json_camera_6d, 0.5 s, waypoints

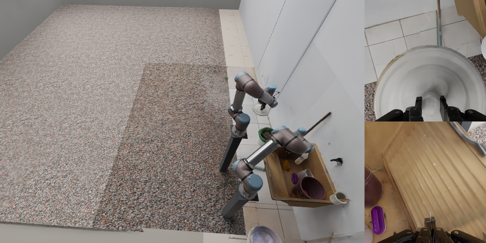R 1083 329 1917, -16 81 56, -84 -41 35, 2. L 885 -150 2060, 0 60 80, -33 75 -57, 29. Camera 2095, 0 -61 -80
{"right": {"position": [1.083, 0.329, 1.917], "rotation": [-0.512, 0.418, -0.751, -0.843, -0.411, 0.347], "gripper": 0.002}, "left": {"position": [0.885, -0.150, 2.060], "rotation": [0.945, 0.261, -0.195, -0.326, 0.752, -0.572], "gripper": 0.029}}

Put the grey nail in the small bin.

{"right": {"position": [1.000, 0.167, 1.853], "rotation": [-0.478, 0.474, -0.740, -0.868, -0.382, 0.316], "gripper": 0.000}, "left": {"position": [0.885, -0.150, 2.060], "rotation": [0.945, 0.261, -0.195, -0.326, 0.753, -0.571], "gripper": 0.000}}
